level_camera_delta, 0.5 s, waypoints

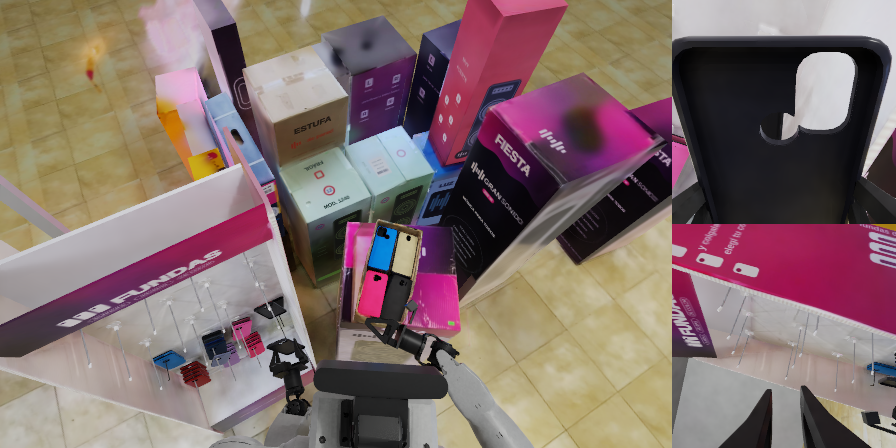R 91 1069 288, -91 -9 41, 2 96 26, 17. L -175 1372 288, -27 8 96, 91 -30 29, 73. Camera 1348, 0 87 49, 100 0 0

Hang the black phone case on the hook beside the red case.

R500500500500500500501 L480513517502494503495
